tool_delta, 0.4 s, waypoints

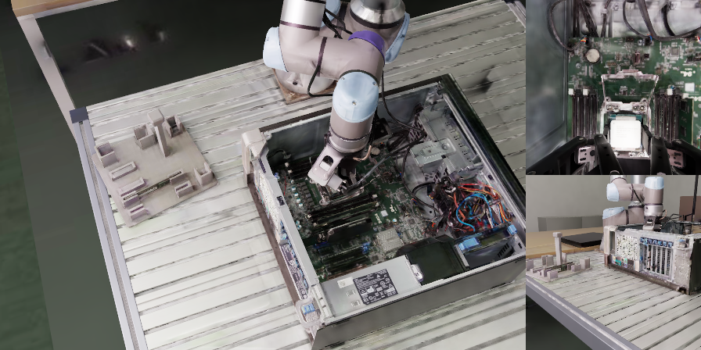R 159 1141 654, 0 100 0, 33 0 -94, 43. Camera 1184, 0 86 51, 100 0 0

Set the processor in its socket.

R500500502500500500488
